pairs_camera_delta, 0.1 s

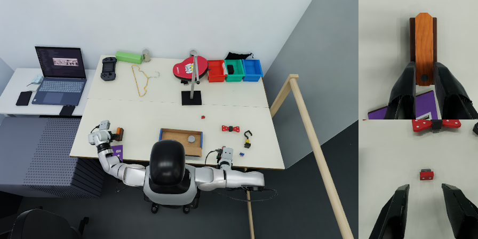R 243 179 1074, 16 -45 88, 98 17 -9, 36. L -358 95 1131, 32 0 95, 93 -17 -32, 18. Camera 1072, 1 -49 -87

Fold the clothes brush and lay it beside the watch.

R: rotation rx=+0.1 ry=+0.1 rz=+0.0 grip=-1 | L: position x=-11 y=+9 z=+1 rotation rx=-1.2 ry=-1.9 rz=-1.8 grip=-13
